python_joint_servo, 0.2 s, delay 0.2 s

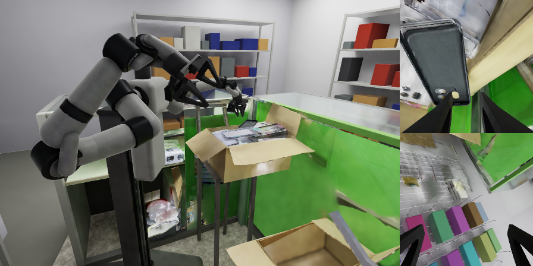R joints 41 75 125 -137 31 -38 -91, 325 -248 400, 79 3 -62, 28 88 40, 89. L joints 47 88 77 -110 -7 -31 -89, 418 490 149, 21 22 -95, -89 45 -9, 29. Torso joints 720. Base. Camera 389 -792 492, -16 93 -34, 99 17 0
right.servo_j([0.711, 1.316, 2.187, -2.390, 0.533, -0.666, -1.585])
right.gripper.move(0.089)
left.servo_j([0.815, 1.534, 1.343, -1.920, -0.117, -0.537, -1.557])
left.gripper.move(0.029)
torso.move(0.720)
base.move(0.000, 0.000, 0.000)

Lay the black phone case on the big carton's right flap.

left.servo_j([0.812, 1.584, 1.288, -1.862, -0.117, -0.500, -1.542])
left.gripper.move(0.030)
